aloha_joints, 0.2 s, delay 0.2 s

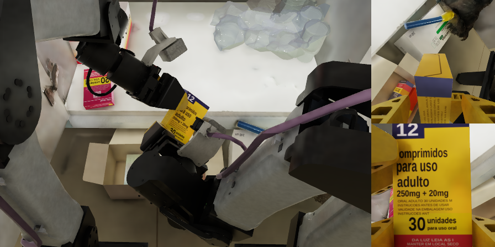R joints 70 89 15 38 55 77, 221 37 219, 93 16 -34, -12 -73 -67, 60. L joints -5 97 63 -57 49 39, 272 32 264, -8 -75 -65, -65 -45 61, 48. Camera -89 3 711, 57 2 -82, 2 -100 -1
[-0.083, 1.699, 1.092, -0.991, 0.860, 0.679, 0.51, 1.230, 1.561, 0.270, 0.656, 0.963, 1.340, 0.64]

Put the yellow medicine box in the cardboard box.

[-0.083, 1.699, 1.091, -0.990, 0.860, 0.679, 0.42, 1.230, 1.561, 0.270, 0.656, 0.963, 1.340, 0.60]
